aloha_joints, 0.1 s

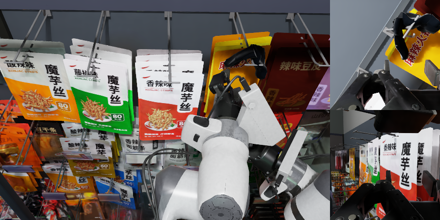R joints 19 -68 -34 -161 82 129 70, 373 -178 699, 55 79 25, 82 -57 0, 50. L joints 37 -71 -56 -121 -55 159 -126, 416 -184 811, 97 -21 -9, -19 -55 -81, 56. Camera -119 -14 1326, 65 -2 -76, -1 -100 2
[0.642, -1.238, -0.977, -2.116, -0.968, 2.775, -2.200, 0.64, 0.324, -1.190, -0.593, -2.806, 1.423, 2.244, 1.216, 0.57]

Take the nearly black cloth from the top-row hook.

[0.670, -1.220, -1.001, -2.099, -0.997, 2.795, -2.232, 0.63, 0.322, -1.192, -0.592, -2.809, 1.418, 2.245, 1.216, 0.58]
